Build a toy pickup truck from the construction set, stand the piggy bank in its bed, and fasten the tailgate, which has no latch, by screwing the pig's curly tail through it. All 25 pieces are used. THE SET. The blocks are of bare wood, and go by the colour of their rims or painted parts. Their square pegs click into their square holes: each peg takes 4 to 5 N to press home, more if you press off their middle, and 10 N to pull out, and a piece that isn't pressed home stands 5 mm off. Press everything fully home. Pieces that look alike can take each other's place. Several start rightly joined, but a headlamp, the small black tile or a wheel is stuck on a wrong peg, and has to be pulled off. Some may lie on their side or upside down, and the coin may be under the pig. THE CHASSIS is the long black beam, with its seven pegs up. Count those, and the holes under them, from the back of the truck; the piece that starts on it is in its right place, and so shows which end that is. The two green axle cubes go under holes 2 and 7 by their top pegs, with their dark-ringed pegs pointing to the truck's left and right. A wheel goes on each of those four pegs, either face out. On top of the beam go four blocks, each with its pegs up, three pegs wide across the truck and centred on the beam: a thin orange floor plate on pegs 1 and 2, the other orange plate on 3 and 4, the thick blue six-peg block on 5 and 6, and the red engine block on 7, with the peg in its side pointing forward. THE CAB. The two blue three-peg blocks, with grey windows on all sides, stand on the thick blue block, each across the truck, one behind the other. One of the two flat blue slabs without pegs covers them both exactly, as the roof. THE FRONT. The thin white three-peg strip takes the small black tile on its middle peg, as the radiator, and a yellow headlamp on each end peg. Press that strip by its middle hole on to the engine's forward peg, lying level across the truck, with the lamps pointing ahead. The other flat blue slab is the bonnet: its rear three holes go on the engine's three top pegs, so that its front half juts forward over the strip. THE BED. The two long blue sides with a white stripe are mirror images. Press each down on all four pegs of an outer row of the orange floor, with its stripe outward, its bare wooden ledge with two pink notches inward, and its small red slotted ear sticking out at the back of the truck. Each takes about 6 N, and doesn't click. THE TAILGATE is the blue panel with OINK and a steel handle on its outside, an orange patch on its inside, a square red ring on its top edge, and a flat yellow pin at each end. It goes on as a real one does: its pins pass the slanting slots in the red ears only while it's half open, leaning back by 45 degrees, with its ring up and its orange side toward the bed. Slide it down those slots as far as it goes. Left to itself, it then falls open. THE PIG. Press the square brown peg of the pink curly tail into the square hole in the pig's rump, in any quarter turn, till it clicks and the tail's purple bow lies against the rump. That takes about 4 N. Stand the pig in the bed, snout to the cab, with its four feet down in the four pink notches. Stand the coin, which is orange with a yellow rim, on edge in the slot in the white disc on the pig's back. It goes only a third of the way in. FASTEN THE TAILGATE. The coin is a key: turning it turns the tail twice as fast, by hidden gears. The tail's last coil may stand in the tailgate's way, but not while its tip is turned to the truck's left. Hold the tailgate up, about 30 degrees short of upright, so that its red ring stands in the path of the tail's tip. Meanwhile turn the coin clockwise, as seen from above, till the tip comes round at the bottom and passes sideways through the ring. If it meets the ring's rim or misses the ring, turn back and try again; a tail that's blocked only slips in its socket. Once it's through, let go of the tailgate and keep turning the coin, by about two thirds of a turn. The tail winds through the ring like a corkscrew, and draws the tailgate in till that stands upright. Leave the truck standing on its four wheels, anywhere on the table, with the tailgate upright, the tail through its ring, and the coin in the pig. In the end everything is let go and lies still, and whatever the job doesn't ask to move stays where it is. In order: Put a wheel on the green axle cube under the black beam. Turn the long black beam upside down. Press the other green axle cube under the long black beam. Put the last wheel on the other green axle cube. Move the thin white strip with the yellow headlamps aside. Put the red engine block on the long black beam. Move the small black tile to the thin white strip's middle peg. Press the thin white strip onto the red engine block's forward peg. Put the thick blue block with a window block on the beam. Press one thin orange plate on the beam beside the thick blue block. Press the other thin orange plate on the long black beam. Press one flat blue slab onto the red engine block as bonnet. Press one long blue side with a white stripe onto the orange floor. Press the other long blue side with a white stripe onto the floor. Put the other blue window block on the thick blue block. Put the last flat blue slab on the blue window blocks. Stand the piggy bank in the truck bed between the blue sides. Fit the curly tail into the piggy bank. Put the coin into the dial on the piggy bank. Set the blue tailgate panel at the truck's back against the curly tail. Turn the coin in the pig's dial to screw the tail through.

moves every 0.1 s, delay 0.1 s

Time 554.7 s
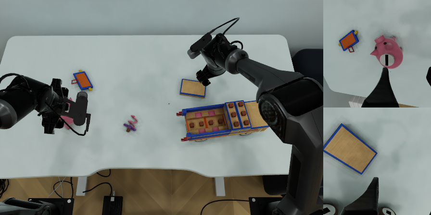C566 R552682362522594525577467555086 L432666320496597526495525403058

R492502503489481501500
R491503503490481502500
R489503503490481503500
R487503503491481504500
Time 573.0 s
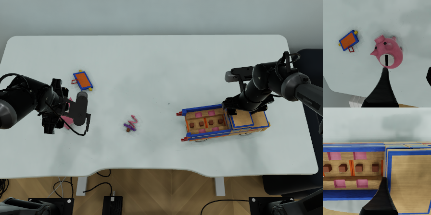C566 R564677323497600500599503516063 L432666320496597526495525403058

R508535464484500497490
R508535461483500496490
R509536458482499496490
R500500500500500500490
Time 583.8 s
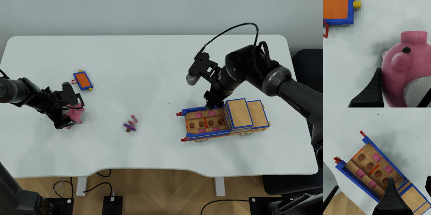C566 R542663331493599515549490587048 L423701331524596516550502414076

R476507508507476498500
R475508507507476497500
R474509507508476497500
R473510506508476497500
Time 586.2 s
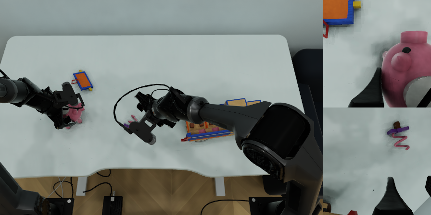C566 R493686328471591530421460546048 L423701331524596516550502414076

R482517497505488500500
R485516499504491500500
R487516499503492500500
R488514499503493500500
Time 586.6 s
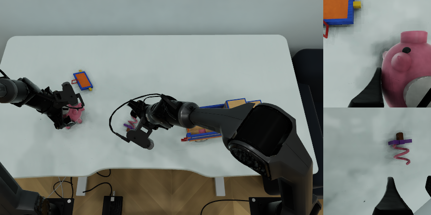C566 R489691328469590530416459537048 L423701331524596516550502414076

R490512499503494500500
R490510499502495501500
R491509499502495501500
R491509499502495501500
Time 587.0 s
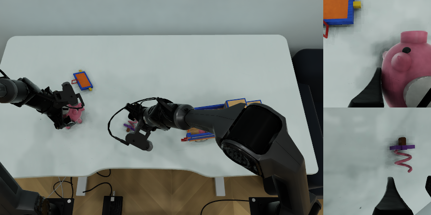C566 R487694328468590530414459531048 L423701331524596516550502414076

R491510499502496500500
R493508499501497501500
R495505499
R496503499
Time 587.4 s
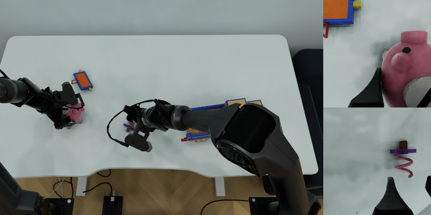C566 R485695328467590530414459528048 L423701331524596516550502414076

R497503499
R498503500
R498503500
R498503499
R498503500
R498503500
R498503500
R498503500
R498503500
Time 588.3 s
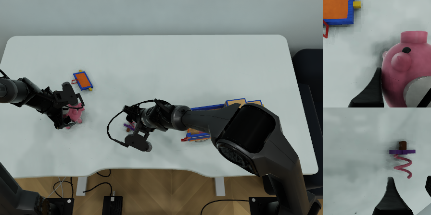C566 R485695328467589530413458528048 L423701331524596516550502414076

R498503499
R499502499
hold
hold
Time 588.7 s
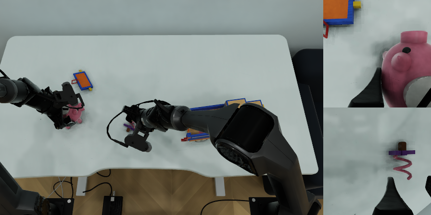C566 R485696328466589530414458527048 L423701331524596516550502414076

hold
R497506502
R494511505501499500500
R492515506
R491514506
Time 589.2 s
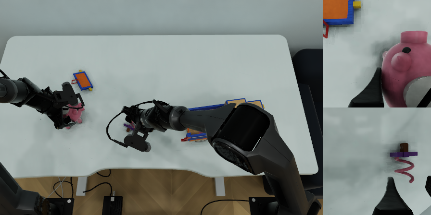C566 R484699328466589530414458527048 L423701331524596516550502414076

R493511506
R495506504
R495504503
R495505503501500501500
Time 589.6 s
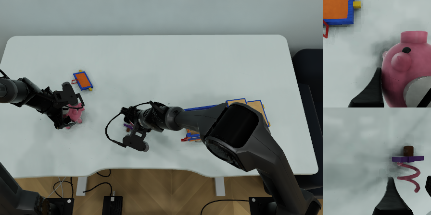C566 R482703330466589530413458527048 L423701331524596516550502414076

R495506503
R495507503
R495506503501499500500
R496503503
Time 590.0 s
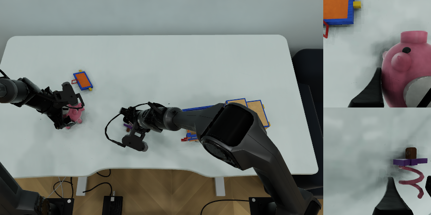C566 R481705330465589530414457526047 L423701331524596516550502414076

R497501502
R498499501
hold
hold
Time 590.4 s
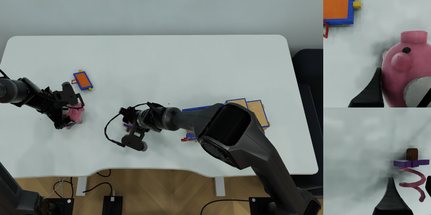C566 R481706331465589530413457526047 L423701331524596516550502414076

hold
hold
hold
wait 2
R499500500500500500460
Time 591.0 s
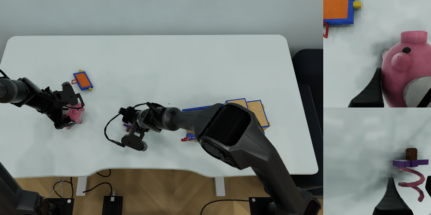C566 R480705331465589531413457525047 L423701331524596516550502414076

R500500500500500500460
R500500500500500500467
R501501500500500500469
R501501500500500500469
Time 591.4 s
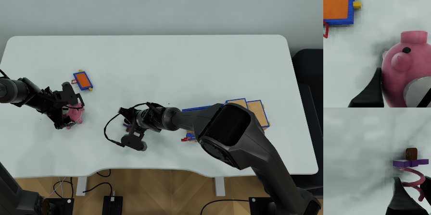C566 R480705331465588531413457525032 L423701331524596516550502414076

R501501500500500500469
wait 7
R503488507500503501490 L499481505502500500490
R505476514501505502490 L499461510503500499490
R511465529501509504490 L496442513505501499490
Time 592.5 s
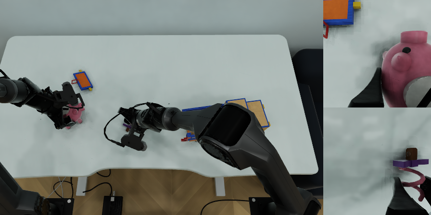C566 R480704332464588532414456525032 L424698331524596516551502414076

R517459543501514505490 L493429515506503500490
R522456550501517506490 L492424513508508503490
R523454550501517506490 L493424509509512505490
R524452547501516507490 L498431503509516508490
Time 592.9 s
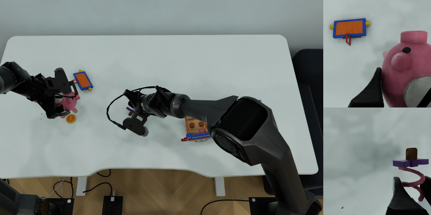C566 R486692345465585539421451537032 L424678334525595520543508410076

R525451545501516507490 L503437499510517510490
R526448541502514507490 L508445497510519511490
R526446538503513507490 L511451496510520511490
R523448532504511507490 L510459496510518510490
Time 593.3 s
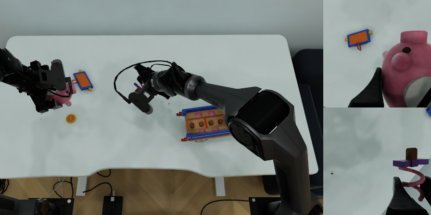C566 R494678358466582546431445547032 L427663332521595523523518404076

R520452527505509506490 L509464497510516509490
R517457523505507505490 L508469498509513508490
R516457521506506505490 L508473496508513508490
R517455520507505505490 L508475495508513509490
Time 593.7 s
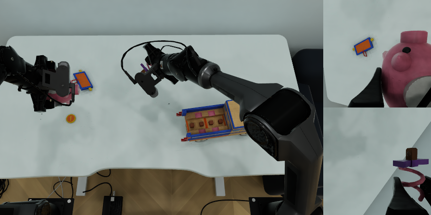C566 R499667365466578552438439549032 L431656331518595526506525403076

R516455519508505504490 L508476495508513508490
R515452519509504504490 L508476495508512508490
R515451518511504504490 L508476495509513508490
R514451517511503504490 L507477496509512508490
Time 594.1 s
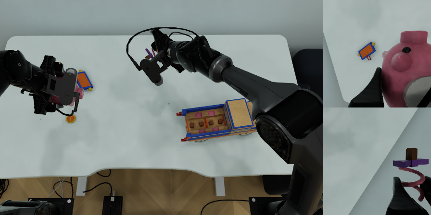C566 R504654371465571561443432546032 L436651327515595529487530406076

R514449517513503504490 L507478496509512508490
R513448517514502505490 L507479497509512508490
R511448516514502505490 L507479497510512508490
R511447514515501505490 L507480497510513508490
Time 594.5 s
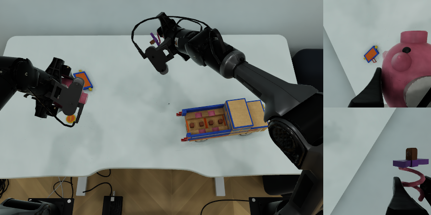C566 R508641376464562570446425538032 L440647324513594532471534411076

R511446512516501504490 L508480497511513507490
R510446511516501504490 L507480499511512507490
R510446509516500505490 L508480500512512507490
R510446507516499505490 L509479502512513507490
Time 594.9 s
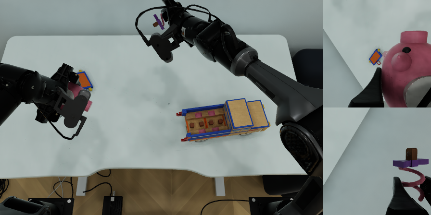C566 R510626379462549578448419526032 L444645320511593534455535418076

R510448506516499504490 L508479503512512506490
R509447503517498504490 L509479503513512505490
R508447501518497504490 L510479503514513505490
R508450500516497504490 L510480503513513505490
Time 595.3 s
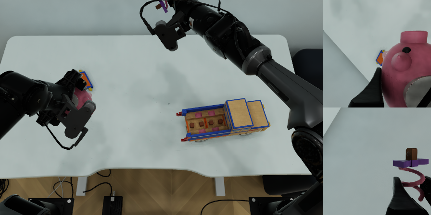C566 R512614381459536584451414513032 L447644318510592538443536427076

R507449497516497504490 L511480504514513505490
R507448494517496503490 L512480503514514505490
R506452493516496502490 L511480504514513504490
R505451490517494502490 L512480504514513503490
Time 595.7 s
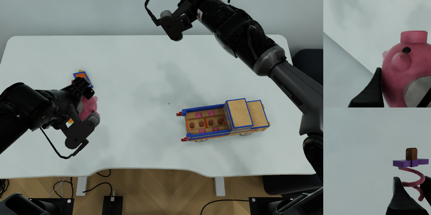C566 R513598380454518587454411495032 L452642315511590543428537441076

R504450487517493502490 L514480504514514503490
R504456487514493503490 L513480505513512503490
R502456482514492502490 L515480504514513503490
R501456478515491502490 L516479503515515503490
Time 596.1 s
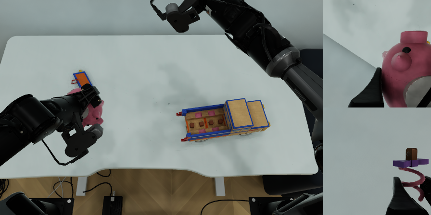C566 R513586377447504585456413477032 L456641313513587547418536456076

R501463481513492502490 L514480504514512501490
R501464476513490501490 L516480503514513501490
R500465471514489500490 L519480502515515501490
R500472476511491499490 L516480503513512500490
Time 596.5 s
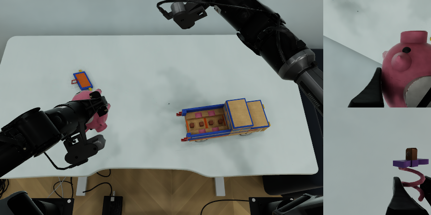C566 R512577371439494579460417462032 L460640311516584551411535470076

R498474471511489498490 L518480502513514500490
R498477465510487497490 L522480501514516501490
R499482472508490497490 L518481503513512500490
R498488468507488496490 L520481502514514500490
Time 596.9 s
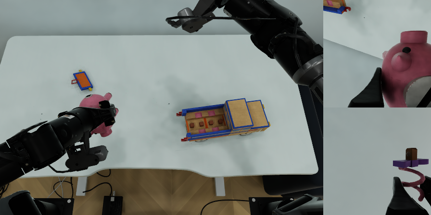C566 R510569361427487567464424446032 L466640309522581555406532490076

R497493464507486494490 L522480499514515499490
R498496472505490495490 L519481501512512498490
R497501469504489493490 L521480500512513498490
R498507466503489492490 L524480498513515499490
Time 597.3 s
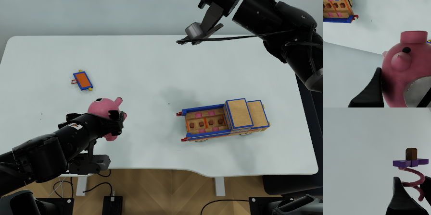C566 R508569351418489556467430437032 L471639307527577557405529506076

R499507471503490493490 L521481499512513498490
R498512471502490492490 L522481498511513498490
R497517471502491492490 L523482497511514498490
R498519472501491492490 L523482497511513498490
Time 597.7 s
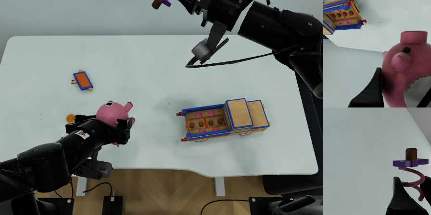C566 R507573343411495546468434432032 L476639304533575558406526520076

R496522473502491492490 L524483496511514499490
R494524473503491491490 L525483495511514499490
R493525473503492491490 L525484495511514499490
R490527473504492492490 L527483495511514499490
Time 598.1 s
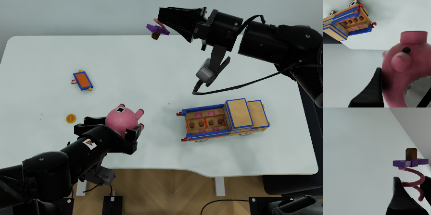C566 R505583334407505536469437429032 L482638301540571557409522536076

R488527472505492493490 L529480496511514500490
R487526473506492494490 L528479497510514500490
R487526473507492494490 L522479500508510498490
R486524473508492495490 L516478503507506496490
